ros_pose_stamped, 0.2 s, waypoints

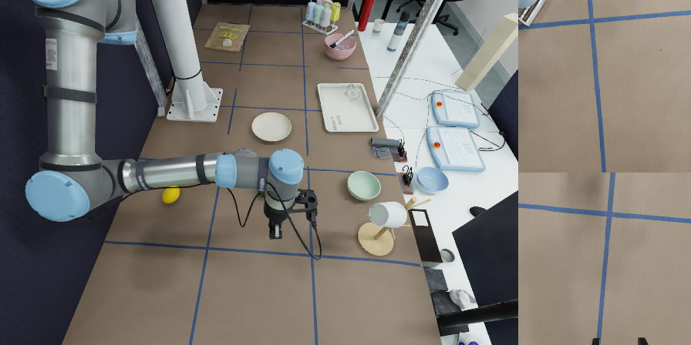R 437 -802 230, -6 -8 -99, 8 -99 8, 36. L 413 778 219, -9 1 -100, -8 -100 -1, 88. Camera 418 -1120 1000, -4 56 -82, 100 7 0
right_pose: {position: {x: 0.4370, y: -0.8016, z: 0.2303}, orientation: {x: 0.998, y: 0.038, z: -0.033, w: 0.039}}
right_gripper: {position: 0.0358}
left_pose: {position: {x: 0.4132, y: 0.7776, z: 0.2191}, orientation: {x: -0.998, y: 0.040, z: 0.045, w: 0.005}}
left_gripper: {position: 0.0878}

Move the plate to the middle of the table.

right_pose: {position: {x: 0.4487, y: -0.7869, z: 0.2238}, orientation: {x: 0.998, y: 0.053, z: -0.032, w: 0.028}}
right_gripper: {position: 0.0363}
